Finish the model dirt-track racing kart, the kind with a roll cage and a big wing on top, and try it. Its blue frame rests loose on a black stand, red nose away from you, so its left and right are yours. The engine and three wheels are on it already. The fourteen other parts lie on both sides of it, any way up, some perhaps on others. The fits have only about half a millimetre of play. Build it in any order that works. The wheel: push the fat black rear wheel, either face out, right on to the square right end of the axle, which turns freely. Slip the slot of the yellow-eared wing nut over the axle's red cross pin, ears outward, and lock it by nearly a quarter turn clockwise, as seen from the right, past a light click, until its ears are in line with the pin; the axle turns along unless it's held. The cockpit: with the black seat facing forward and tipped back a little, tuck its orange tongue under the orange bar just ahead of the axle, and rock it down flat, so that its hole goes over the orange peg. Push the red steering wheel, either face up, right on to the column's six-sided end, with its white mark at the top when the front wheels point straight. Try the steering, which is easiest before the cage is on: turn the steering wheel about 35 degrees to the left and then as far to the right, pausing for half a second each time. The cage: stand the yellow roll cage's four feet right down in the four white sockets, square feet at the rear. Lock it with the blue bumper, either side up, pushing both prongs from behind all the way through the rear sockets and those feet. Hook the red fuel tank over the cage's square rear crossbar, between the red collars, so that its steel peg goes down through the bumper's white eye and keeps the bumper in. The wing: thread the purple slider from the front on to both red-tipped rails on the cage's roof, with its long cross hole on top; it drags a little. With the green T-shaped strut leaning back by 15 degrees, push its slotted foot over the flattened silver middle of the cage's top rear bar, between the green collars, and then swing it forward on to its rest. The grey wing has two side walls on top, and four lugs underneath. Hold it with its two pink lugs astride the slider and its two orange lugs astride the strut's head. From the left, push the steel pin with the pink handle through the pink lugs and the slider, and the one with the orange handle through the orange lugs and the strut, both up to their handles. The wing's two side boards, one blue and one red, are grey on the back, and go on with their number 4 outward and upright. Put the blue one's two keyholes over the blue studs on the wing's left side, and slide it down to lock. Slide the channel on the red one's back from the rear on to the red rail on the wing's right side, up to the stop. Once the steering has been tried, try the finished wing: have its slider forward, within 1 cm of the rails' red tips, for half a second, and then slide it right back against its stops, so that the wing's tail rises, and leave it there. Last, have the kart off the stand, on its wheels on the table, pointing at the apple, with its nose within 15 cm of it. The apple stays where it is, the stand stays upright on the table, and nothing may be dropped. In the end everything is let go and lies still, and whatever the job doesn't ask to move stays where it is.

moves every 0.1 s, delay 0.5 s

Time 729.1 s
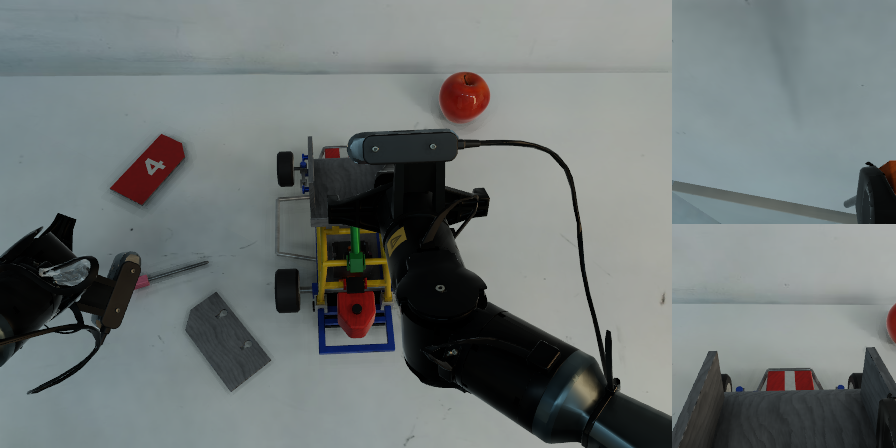C557 R514611340494540591600500507005 L411648322451580535478527406011

L510500495506479485490
L510501496505478485490
L511501496505478485490
L511501497505478485490
